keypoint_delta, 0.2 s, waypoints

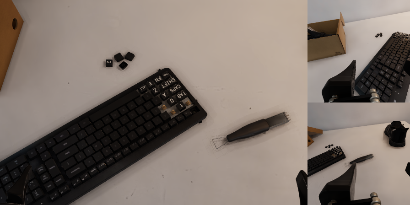R 260 525 140, -13 40 91, 98 16 6, 100. L -258 543 171, 19 43 88, 96 11 -26, 100. Camera 674, -1 89 45, 100 2 0

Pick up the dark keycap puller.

R495472516495512491488546474 L509479515508525473516519495
